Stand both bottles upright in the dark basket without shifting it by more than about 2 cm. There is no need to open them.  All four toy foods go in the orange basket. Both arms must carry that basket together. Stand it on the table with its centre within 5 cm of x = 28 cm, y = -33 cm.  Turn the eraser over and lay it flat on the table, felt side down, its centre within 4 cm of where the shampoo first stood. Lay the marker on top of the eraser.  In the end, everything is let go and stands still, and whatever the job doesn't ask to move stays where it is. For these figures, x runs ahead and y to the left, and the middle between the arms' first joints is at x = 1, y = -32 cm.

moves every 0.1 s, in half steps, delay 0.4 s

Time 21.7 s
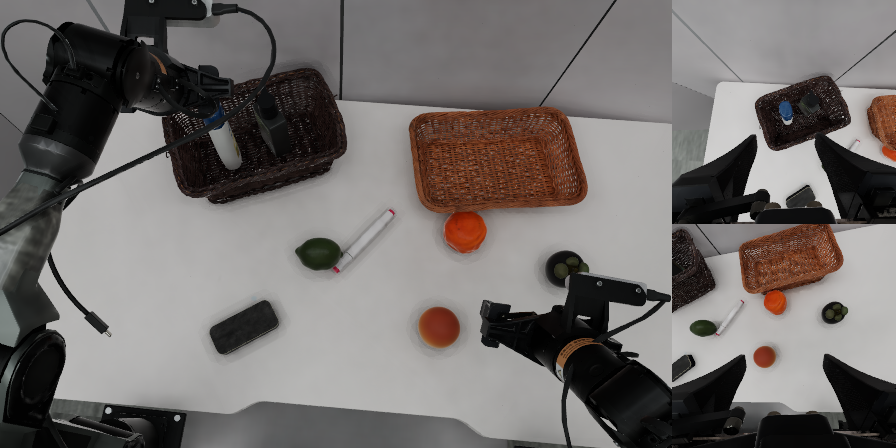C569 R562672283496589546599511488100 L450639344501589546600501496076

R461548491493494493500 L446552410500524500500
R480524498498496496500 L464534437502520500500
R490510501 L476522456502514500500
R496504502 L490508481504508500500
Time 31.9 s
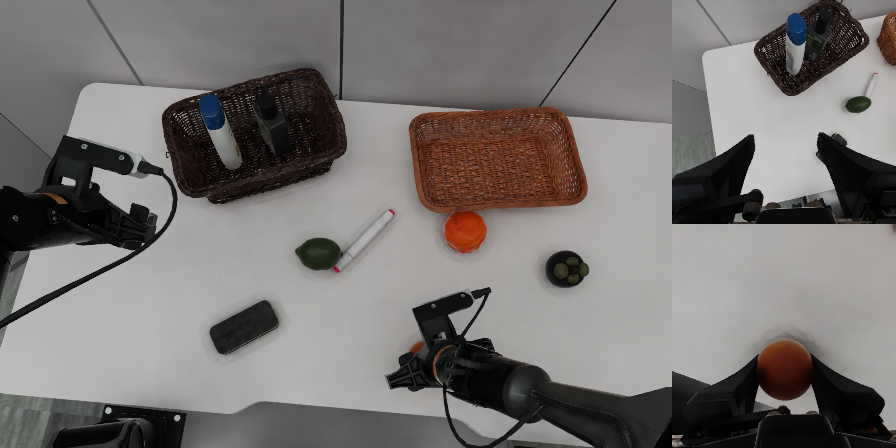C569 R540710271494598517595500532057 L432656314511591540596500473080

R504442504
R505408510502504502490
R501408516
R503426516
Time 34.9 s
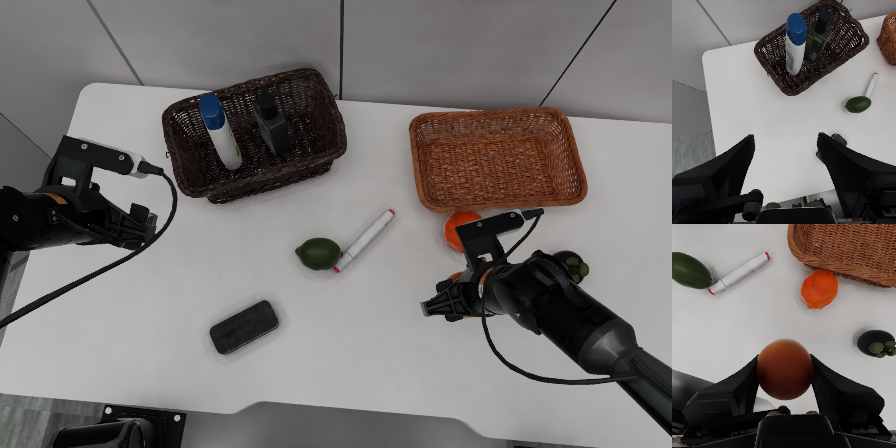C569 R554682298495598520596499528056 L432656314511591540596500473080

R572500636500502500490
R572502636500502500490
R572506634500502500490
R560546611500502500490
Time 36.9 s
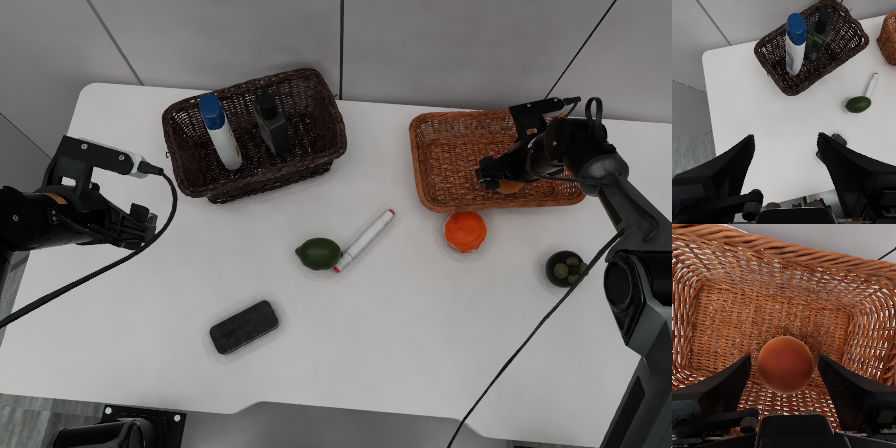C569 R581703351495597525597499524086 L432656314511591540596500473080

hold
hold
hold
hold
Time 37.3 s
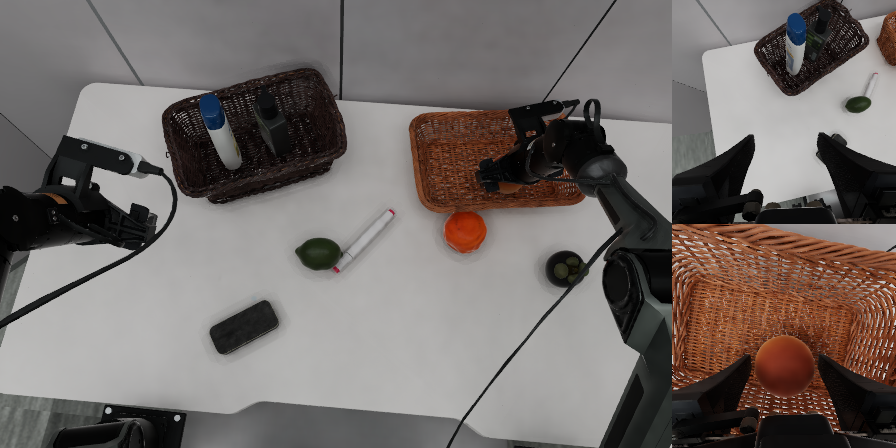C569 R581705351495597524597499524086 L432656314511591540596500473080

R500484496
R501466494
R497422486502504500500
R494378478504508500500
R472370452506512501507
R451382426508514501507
R427444398508514501507
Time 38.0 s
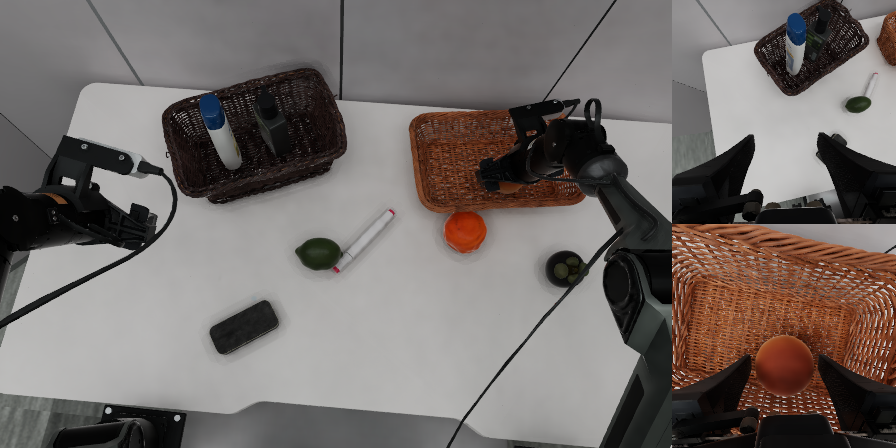C569 R581702351495597524597499524086 L432656314511591540596500473080

R414496387506514501500
R417530397508514501505
R424538412510514501500
R447524442510510501500
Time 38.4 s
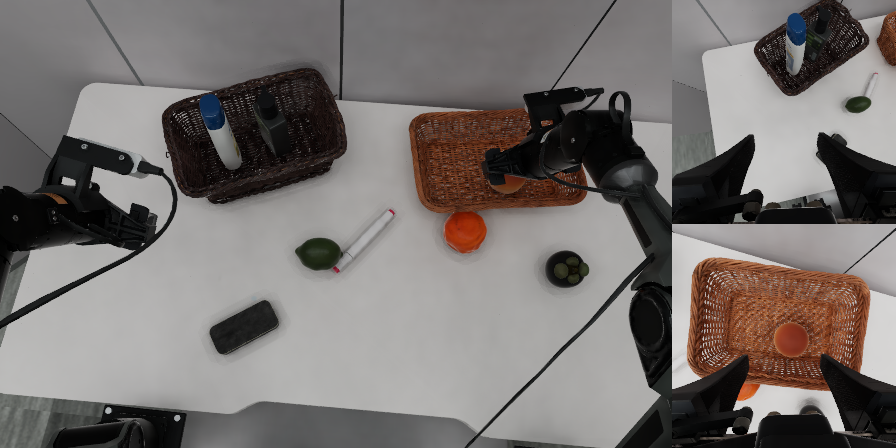C569 R575684341496596528599499516094 L432656314511591540596500473080

R463510463510506501500
R481496486508502501500
R492490497506502501500
R494488503
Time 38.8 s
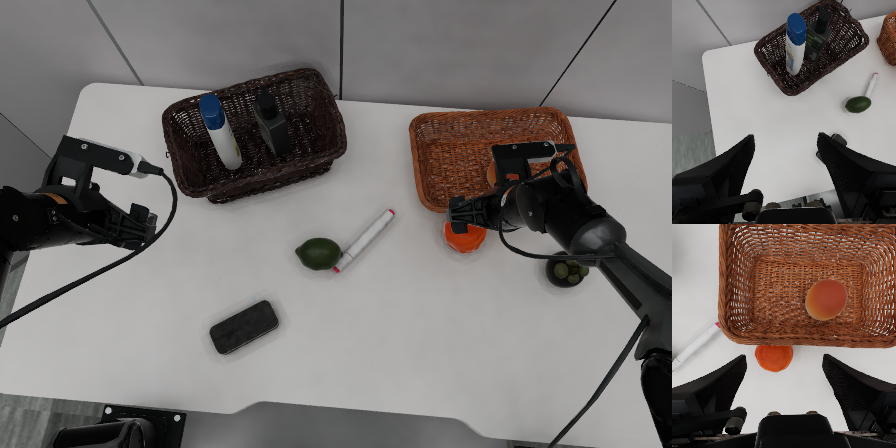C569 R562691323498595530600499508098 L432656314511591540596500473080

R496488502
R496488502
R496488502
R496492502
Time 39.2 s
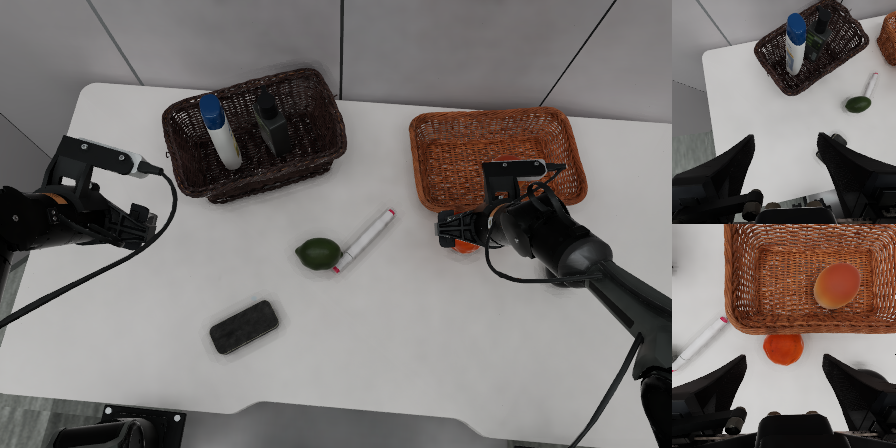C569 R561692322498595532600500506098 L432656314511591540596500473080

R498494500
hold
hold
hold
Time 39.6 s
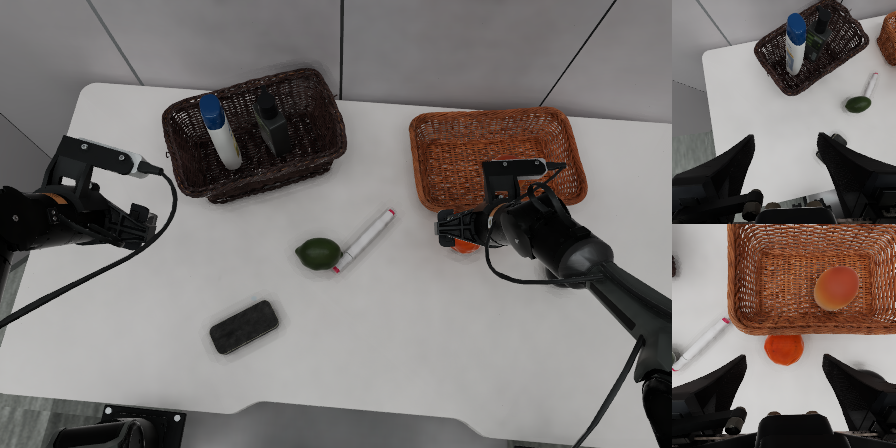C569 R560691322498594533600500506098 L432656314511591540596500473080

hold
hold
R502516504
R503528508
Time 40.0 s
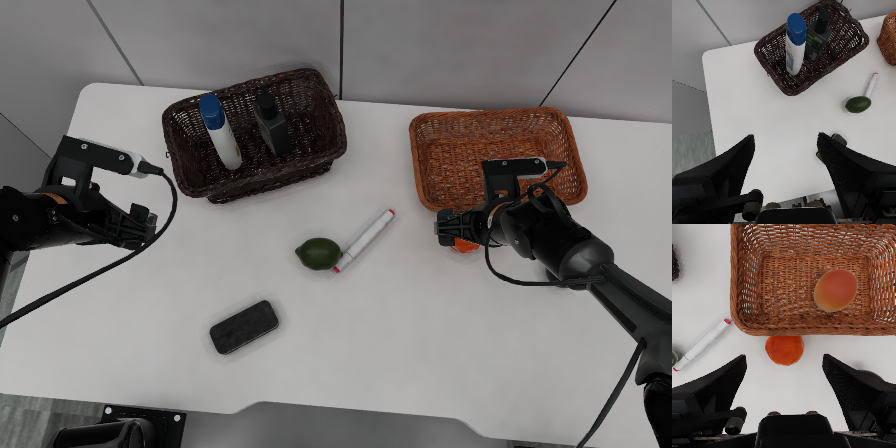C569 R560690322498594533600500507098 L432656314511591540596500473080

R505558514
R506588518
R507594515
R507588513
R507564509
R505546508
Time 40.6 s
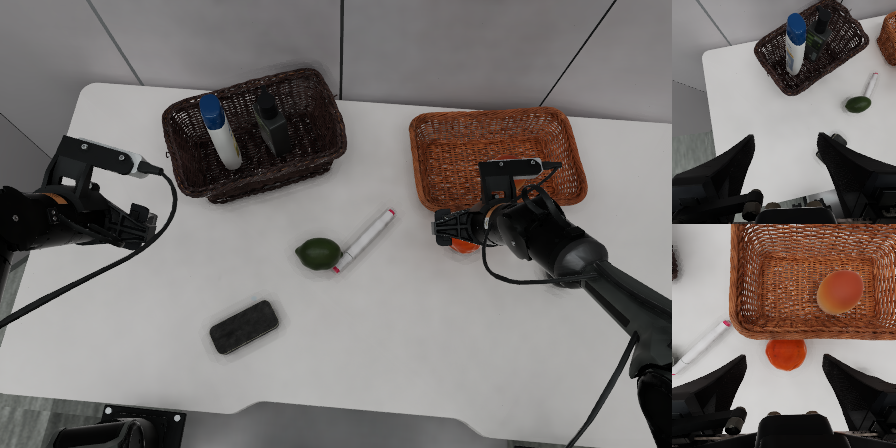C569 R559696324497594535600500508098 L432656314511591540596500473080

R506528503498502500460
R506518501498502500460
R506514499498502498460
R506514499498502498460
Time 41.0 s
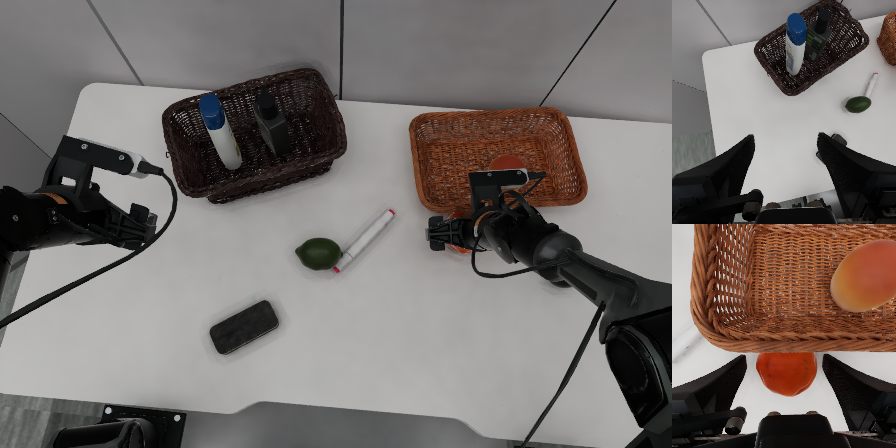C569 R560707326498594534600500508098 L432656314511591540596500473080

R506514497498502498460
R506514497498502500460
R504512498496500500460
R501498488
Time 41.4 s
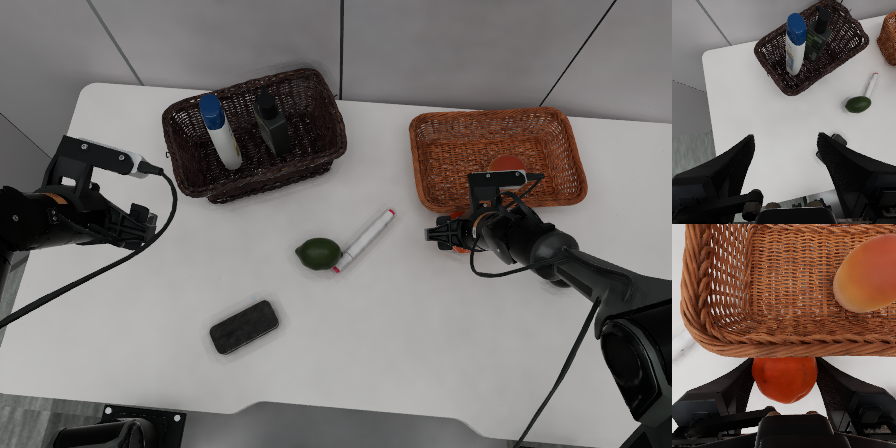C569 R560707326498594535600500507069 L432656314511591540596500473080

R500484480
R497450468496498498490
R498416456494494499490
R495406466498492498490
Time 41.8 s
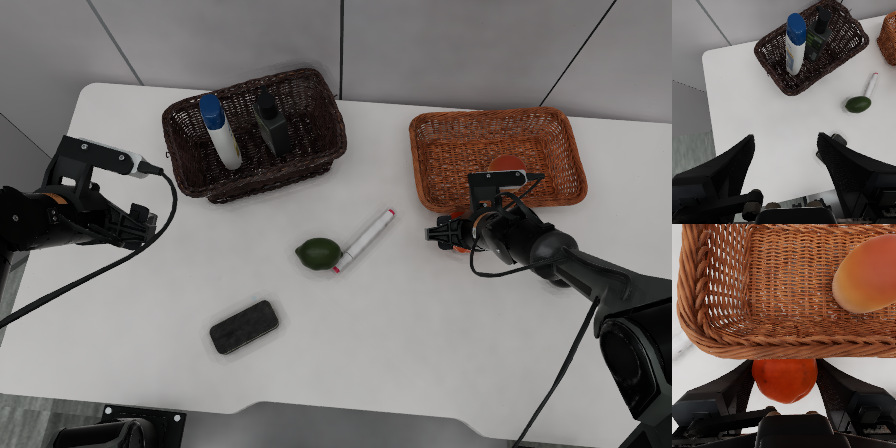C569 R560708326498594535600500508069 L432656314511591540596500473080

R492414479500490500490
R493446487500494500490
R493466495
R492476501
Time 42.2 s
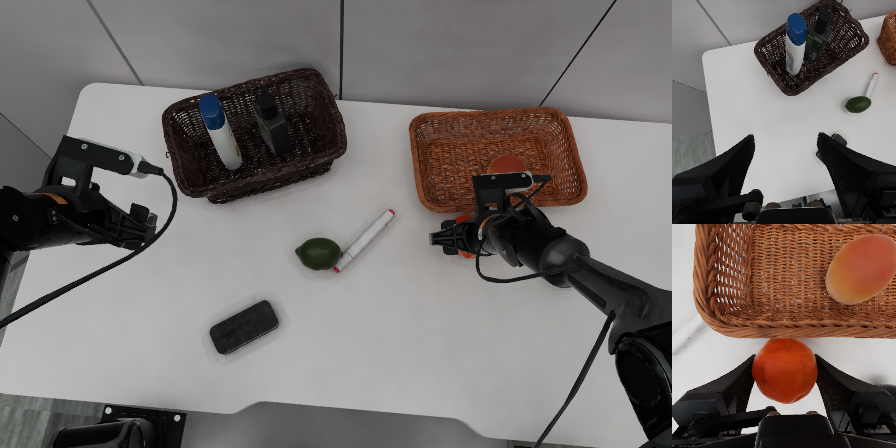C569 R561699321498595532600499509069 L432656314511591540596500473080

R492478505
R492476505
R492482505
R496488502
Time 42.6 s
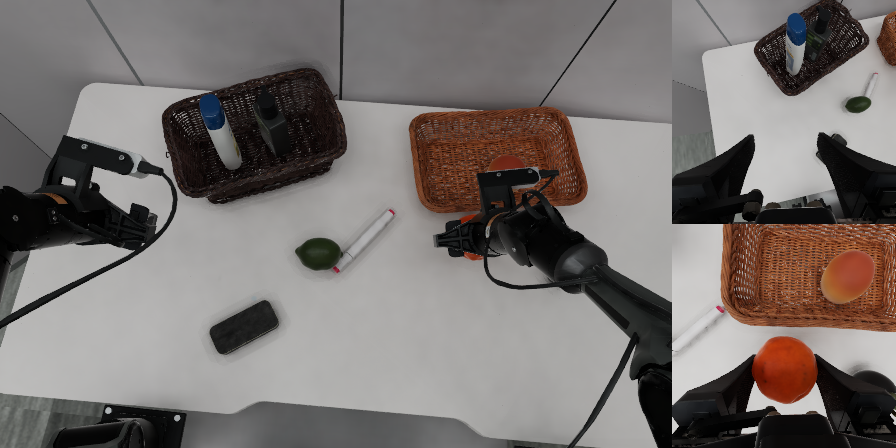C569 R561696319498595530599498511069 L432656314511591540596500473080

R498496500
hold
hold
hold
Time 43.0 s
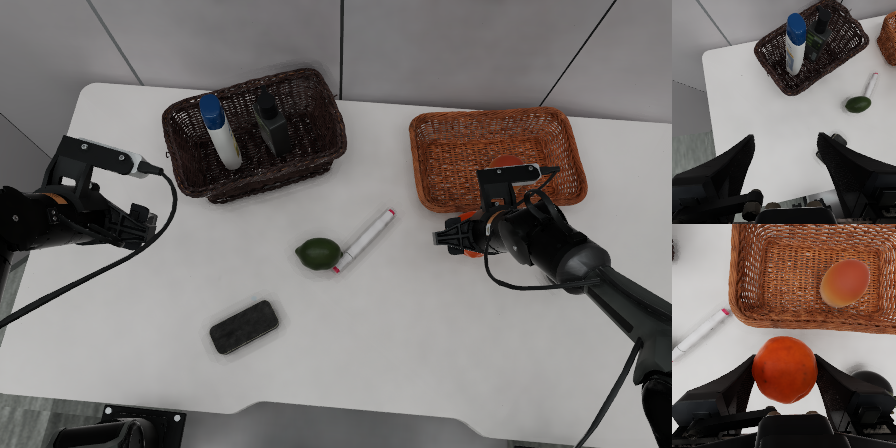C569 R560693320497595532599499512069 L432656314511591540596500473080

R500482496500498500490
R499464492500496500490
R497418488498490500490
R495384486498486498490
R495388531496482498490
R496408573494480499490
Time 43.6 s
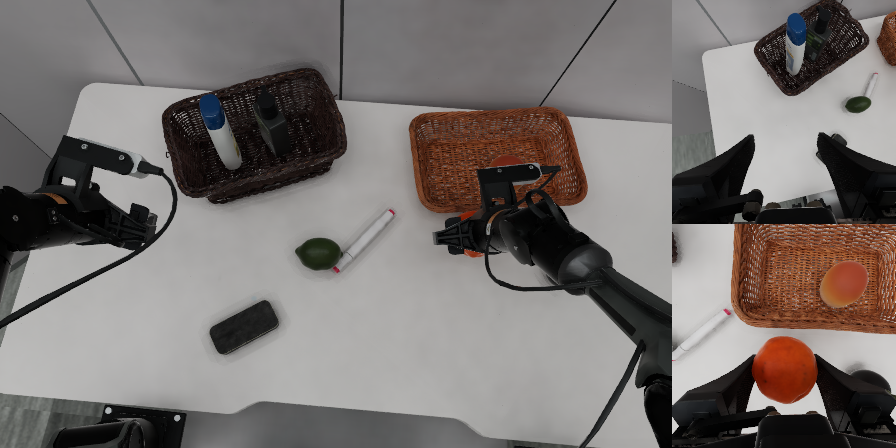C569 R560690319497595532599499513069 L432656314511591540596500473080

R496478611494480497490
R499542627490480497490
R500602614490480495490
R501630598490480497490
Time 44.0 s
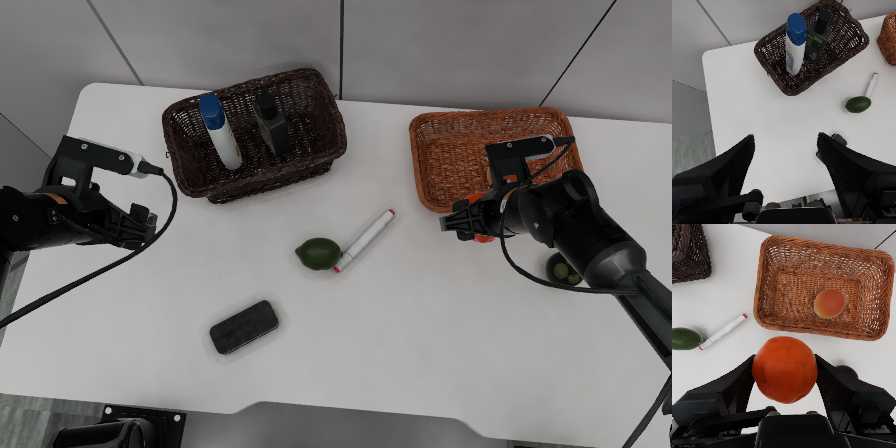C569 R558670324494595532598499522069 L432656314511591540596500473080

R503642562492482497490
R504644542494482499490
R504614524498488498490
R505584514
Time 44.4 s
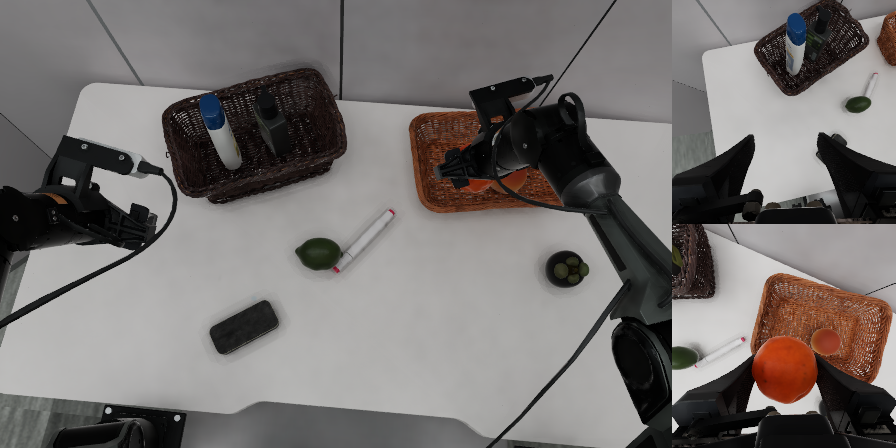C569 R557680344492596527594499533069 L432656314511591540596500473080

R505552508
R506536503
R506528501498502500515
R506524499498502500515
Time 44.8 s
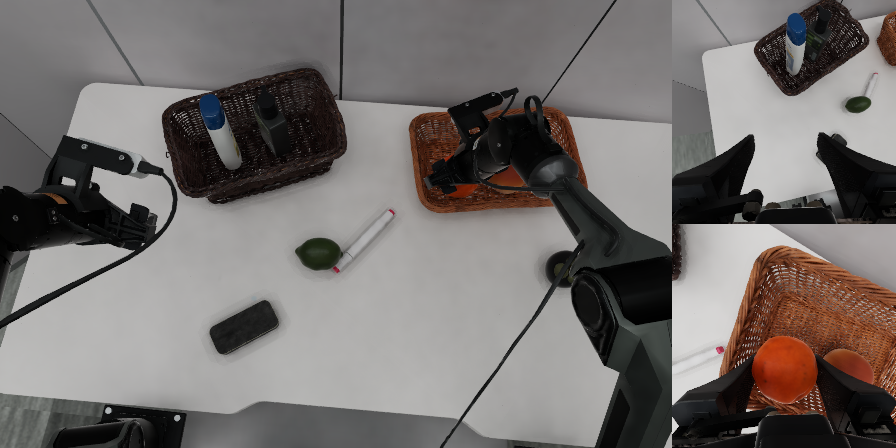C569 R556699348491597523591499541069 L432656314511591540596500473080

R508520499498502500512
R508518499
R508518499
R508518499
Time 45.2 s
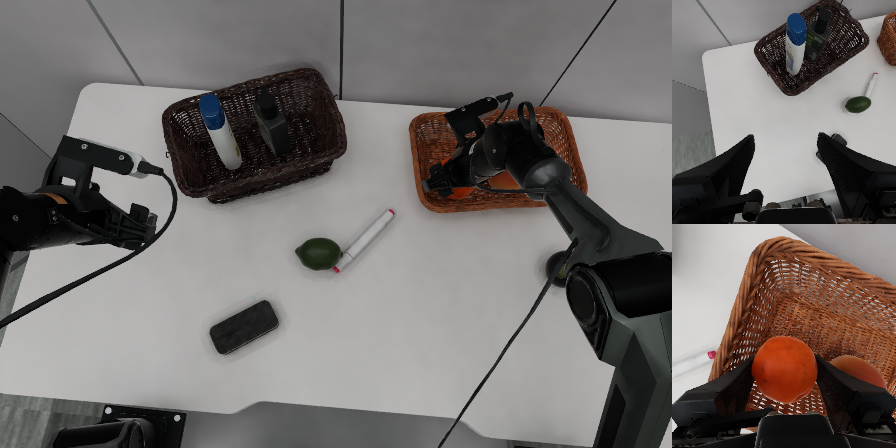C569 R556701349490597524591499541081 L432656314511591540596500473080

R506516497
R504512496
R502508498
hold
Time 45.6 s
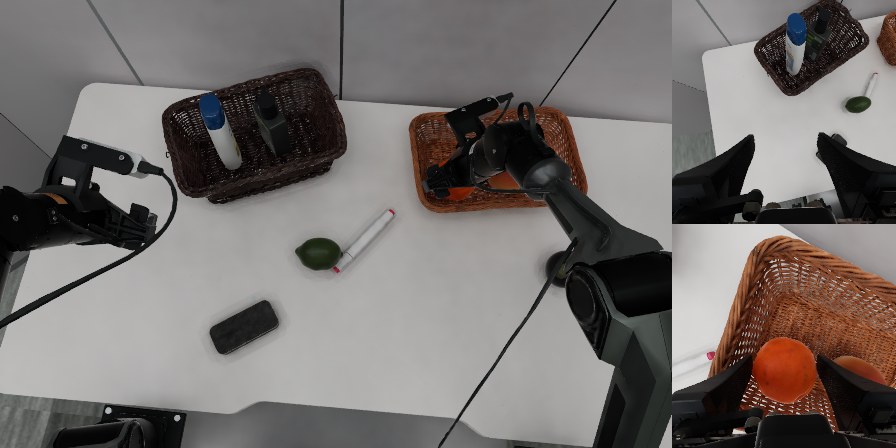C569 R557702349490597524591499541082 L432656314511591540596500473080

hold
hold
hold
R502480498
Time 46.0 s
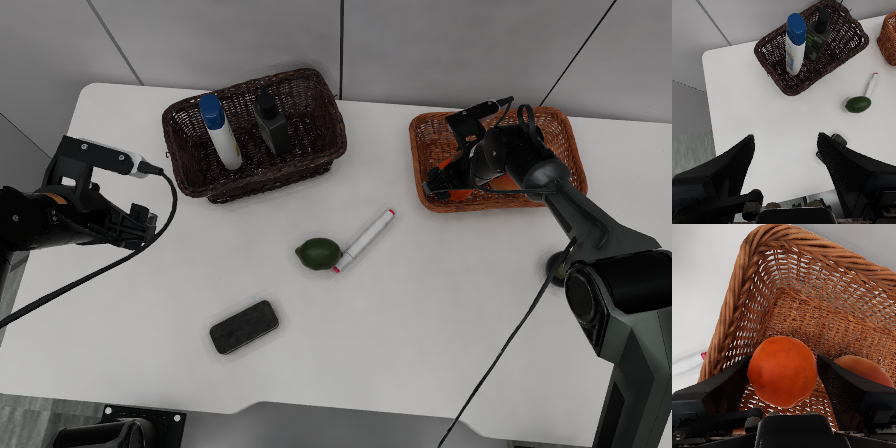C569 R557704349491597523591499541082 L432656314511591540596500473080

R501460494
R499414486502484502500
R494368480505466506500
R457358464509446509500
R421368445509434513500
R383424430509430513506
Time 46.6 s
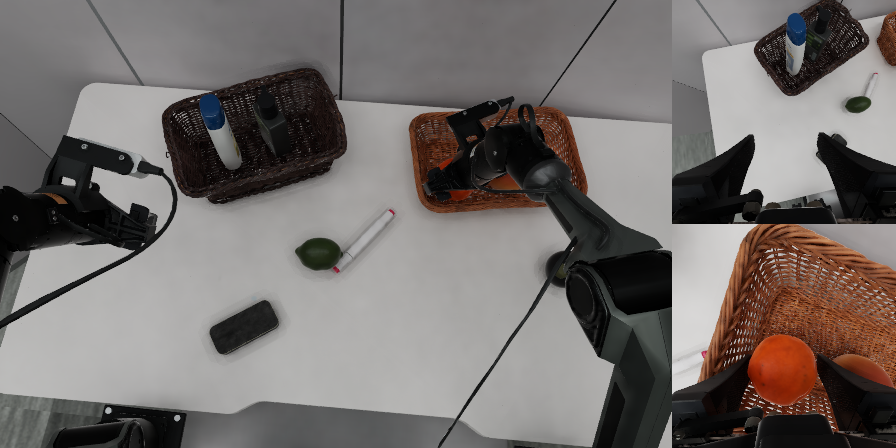C569 R557701348490597522591499542082 L432656314511591540596500473080

R358472416509426513506
R350512411509426513505
R352528415509428513500
R352528421511428515500
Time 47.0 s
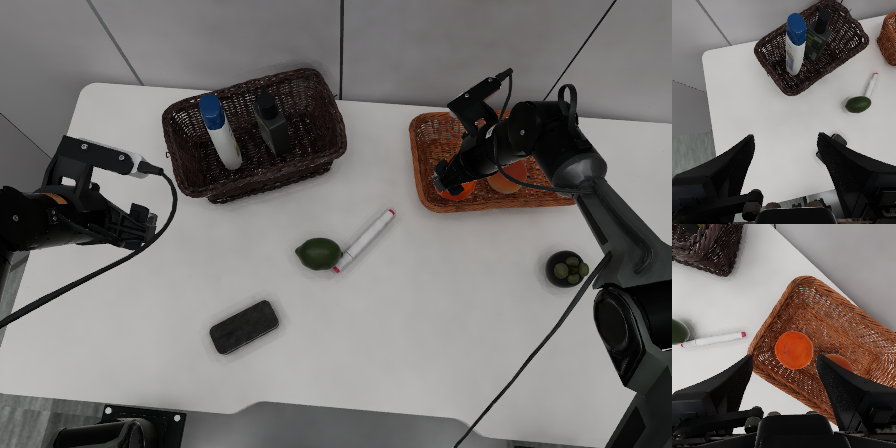C569 R549681342477595523573502568085 L432656314511591540596500473080

R353526423513428515500
R365530428511434513500
R377532431509440511500
R411524448505456508505
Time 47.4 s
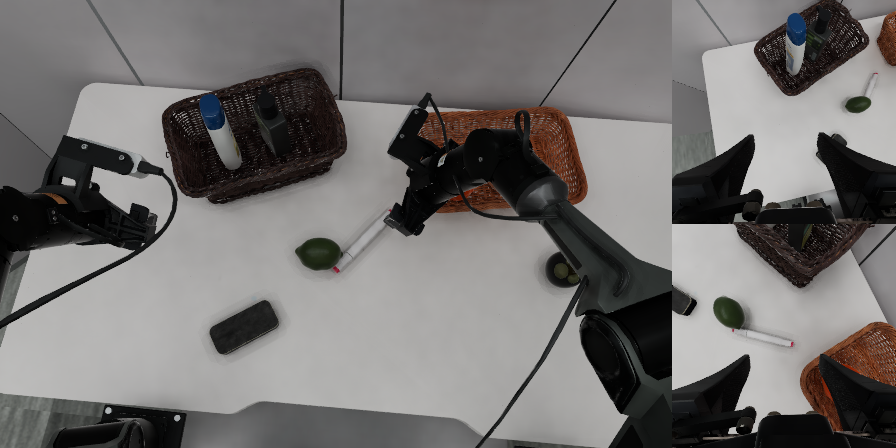C569 R524685328462591513539503592089 L432656314511591540596500473080

R435514466505470506505
R463500485503484506500
R481494494502492504500
R490494497
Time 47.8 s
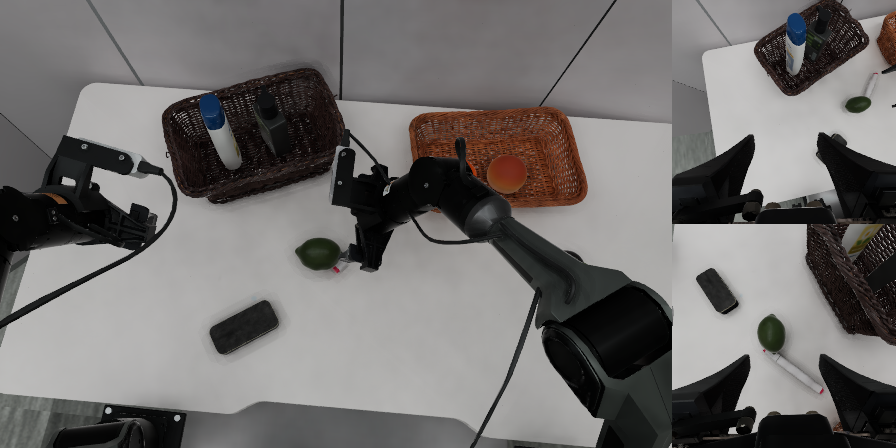C569 R504691317453588502506501600091 L432656314511591540596500473080

R492494497
R492494497
R492494497
R494494497
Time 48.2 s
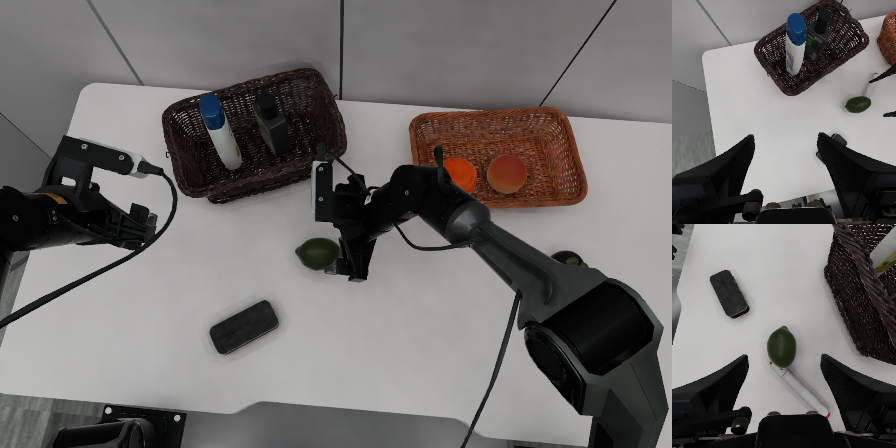C569 R501691316451587500500499600093 L432656314511591540596500473080

R496496496
R498498498
hold
hold
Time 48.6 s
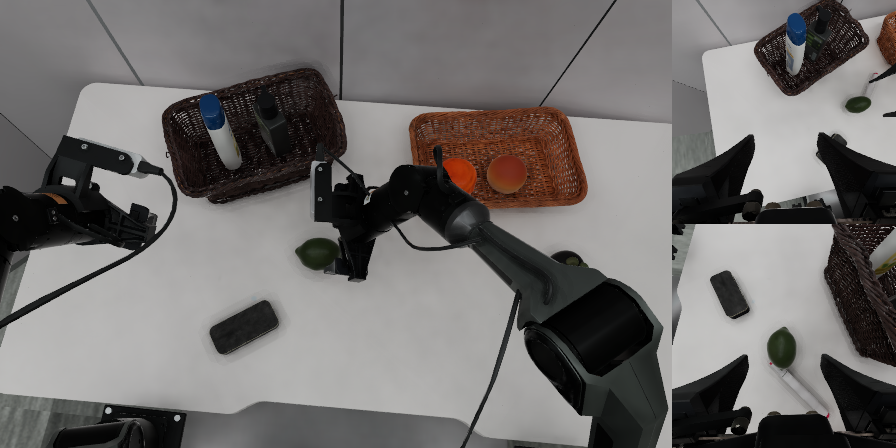C569 R500691316451587500499499600093 L432656314511591540596500473080

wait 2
R494512499
R490524497
R482556498500496500500
R476582500
R478588500
R480580502
R488556501
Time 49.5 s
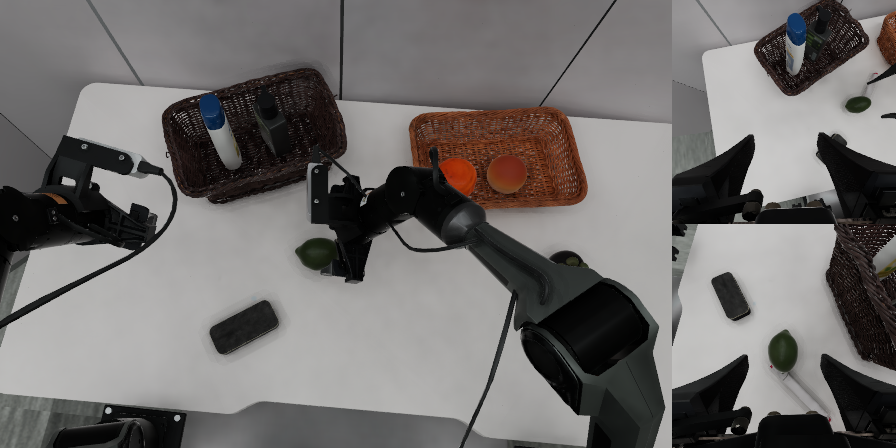C569 R498693315451587500498499600093 L432656314511591540596500473080

R492538503
R496520502500502500460
R500512502500500500460
R500506504500500500460
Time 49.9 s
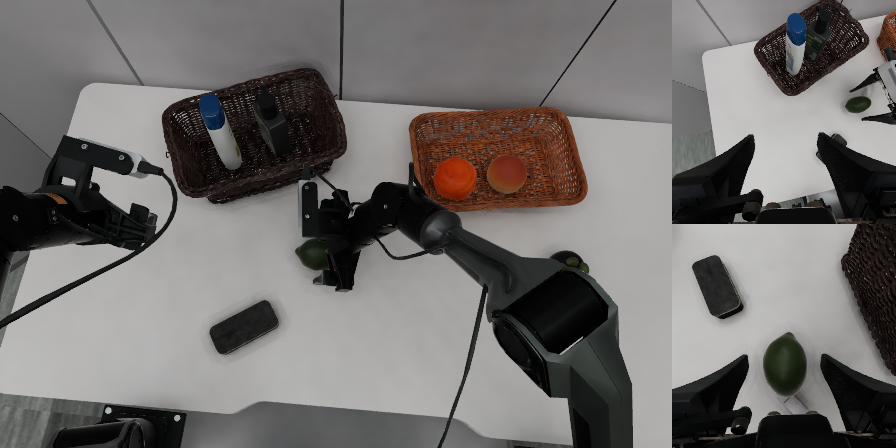C569 R495706315451587499496500600093 L432656314511591540596500473080

R500504504502500500460
R502504502500502500460
R502504502500502498460
R502504502500502498460
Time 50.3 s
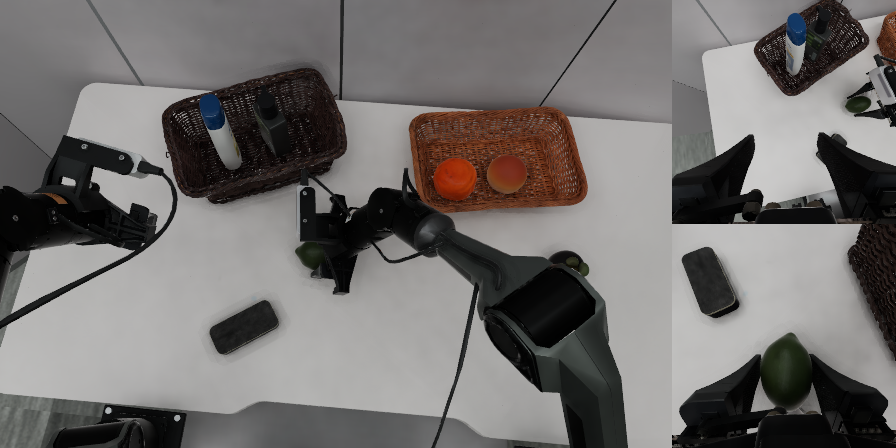C569 R494708315450587498496500600050 L432656314511591540596500473080

R502504502500502500460
R502488500
R504474498
R508442499498512498490
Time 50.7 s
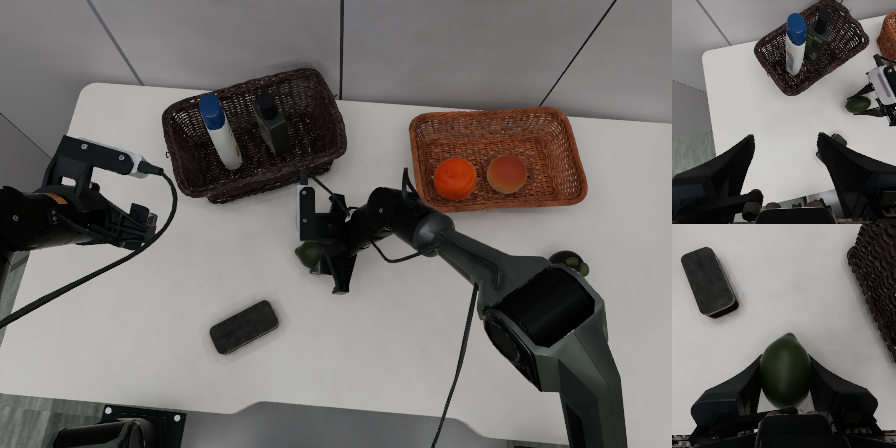C569 R494709315450587499496500600049 L432656314511591540596500473080

R512410501498524498490
R516408503498528498490
R518422502498524498490
R516456499498514498490
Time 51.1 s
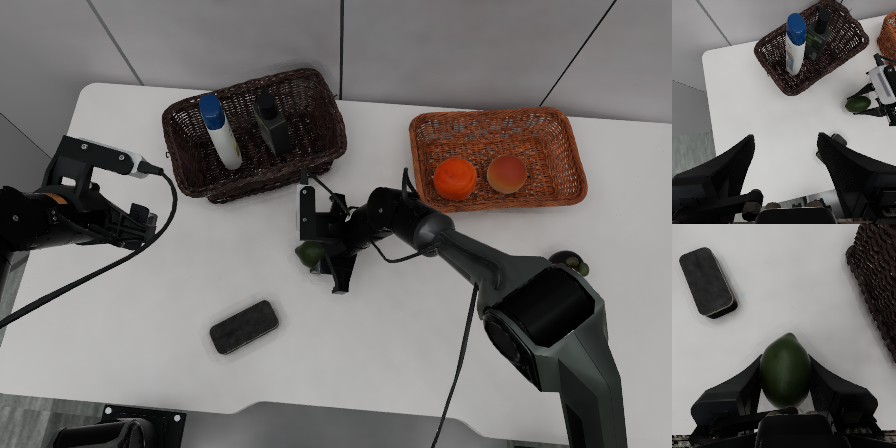C569 R494707315451587500499499600049 L432656314511591540596500473080

R512480495498506498490
R507490493
R505492493
R506490495
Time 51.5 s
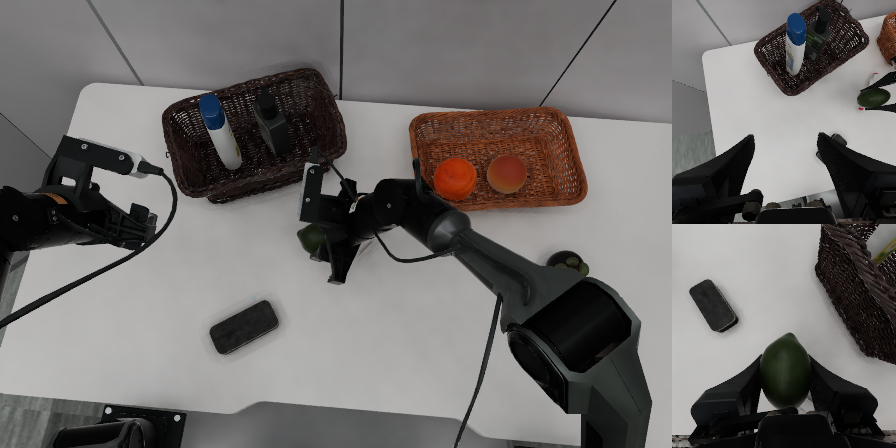C569 R496694317451587507514499599049 L432656314511591540596500473080

R506490495
R504492496
R504494498
hold
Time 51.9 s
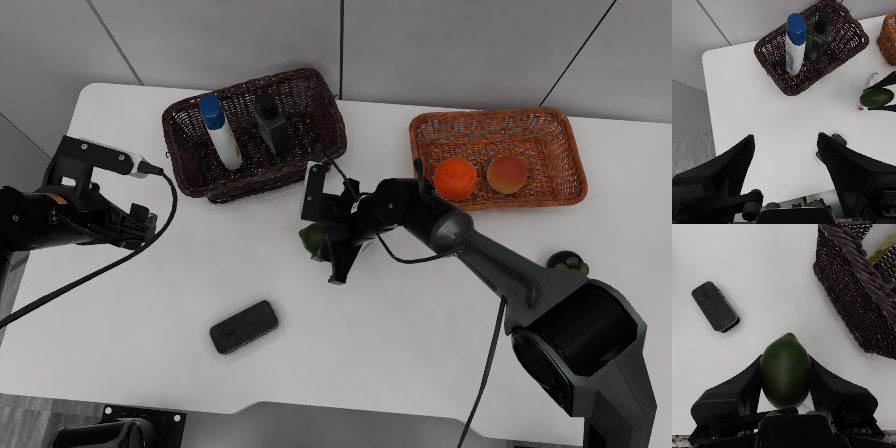C569 R497694317452587507514500599049 L432656314511591540596500473080

hold
hold
hold
R511486507500508500490
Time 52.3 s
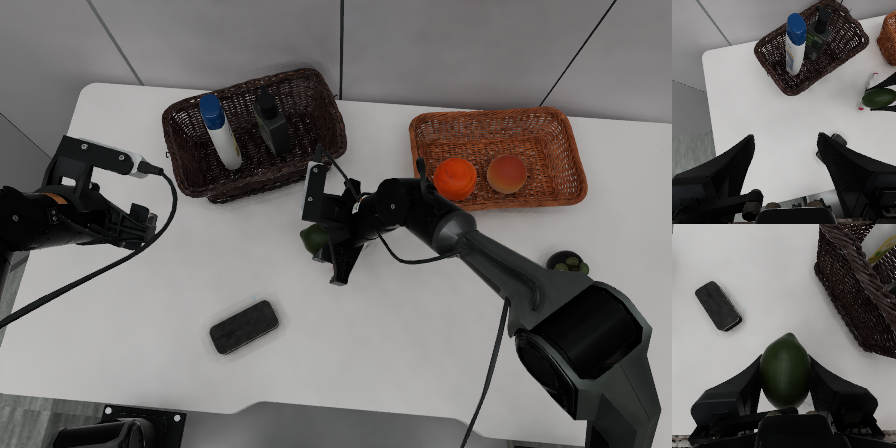C569 R497693316452588506514500599049 L432656314511591540596500473080

R523472514500516500490
R557452533498534500490
R589440550498548500490
R621448570498560500490
R635462578498566498490
R644480582498568498490
